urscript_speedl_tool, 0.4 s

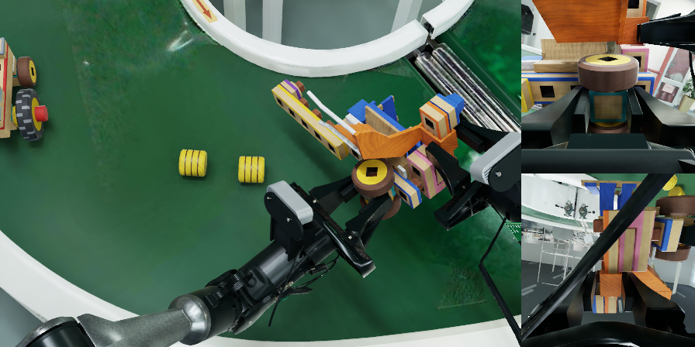R 222 734 397, -53 33 78, -79 14 -60, 30. L 147 807 366, 78 -15 60, 54 -31 -78, 31. Camera 1019, 0 90 43, 100 0 0

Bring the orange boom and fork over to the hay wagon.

speedl(in_tool([-0.001, -0.002, 0.000, 0.00, 0.00, 0.00]), a=5) # right
rq_move(255) # right
speedl(in_tool([0.002, 0.001, 0.000, 0.00, 0.01, -0.01]), a=5) # left
rq_move(254) # left
